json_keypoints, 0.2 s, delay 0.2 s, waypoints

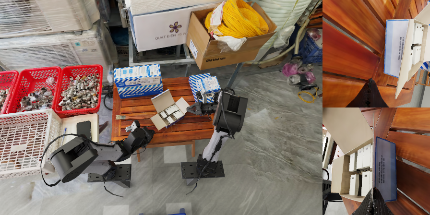R 312 -186 65, 22 85 -48, 34 -52 -78, 1. L 200 14 37, 62 -53 -57, 33 -49 81, 0. Camera -166 -27 983, 48 -1 -88, -3 -100 -1
{"right": {"points": [286.0, -288.1, 122.5, 308.5, -180.3, 73.6, 315.7, -191.5, 56.9]}, "left": {"points": [125.6, 78.4, 105.7, 203.4, 9.5, 44.9, 196.9, 19.3, 28.7]}}

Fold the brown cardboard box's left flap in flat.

{"right": {"points": [285.6, -288.7, 122.4, 308.3, -181.3, 73.0, 315.0, -191.7, 57.3]}, "left": {"points": [127.5, 76.8, 107.3, 205.3, 7.4, 47.0, 198.9, 17.3, 30.6]}}
